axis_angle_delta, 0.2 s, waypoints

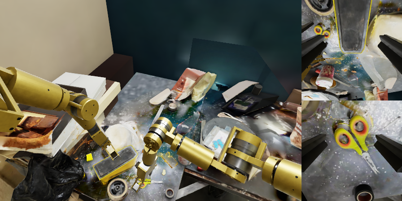R 348 72 16, 7 11 -99, 83 -56 0, 81. L 416 206 167, 16 -21 -97, 80 60 0, 89. Camera -28 28 879, 75 2 -66, 3 -100 0

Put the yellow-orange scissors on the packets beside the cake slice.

right position: 0.0 0.1 -0.3; rotation: -0.06 -0.12 0.99 0.5; gripper: 8.2
left position: 0.0 0.0 0.0; rotation: -0.94 0.22 0.27 0.1; gripper: 9.1
